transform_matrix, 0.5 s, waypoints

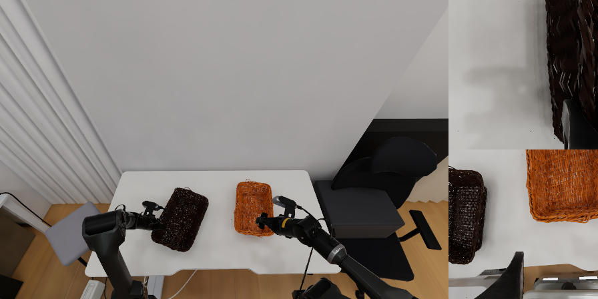R 222 -169 322, 44 30 -85, -16 -90 -40, 85. L 326 312 104, 32 -25 -91, -32 -93 15, 14. Camera -116 17 1105, 68 -2 -73, -2 -100 1
right matrix: 0.883 -0.156 0.443 0.222 -0.310 -0.903 0.299 -0.169 0.353 -0.401 -0.845 0.322; gripper: 0.085
left matrix: 0.892 -0.324 0.317 0.326 -0.249 -0.935 -0.253 0.312 0.378 0.147 -0.914 0.104; gripper: 0.014

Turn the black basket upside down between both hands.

right matrix: 0.876 -0.310 0.369 0.286 -0.439 -0.829 0.347 -0.056 0.198 -0.466 -0.862 0.303; gripper: 0.075
left matrix: 0.854 -0.418 0.309 0.315 -0.408 -0.908 -0.098 0.304 0.322 -0.042 -0.946 0.154; gripper: 0.000
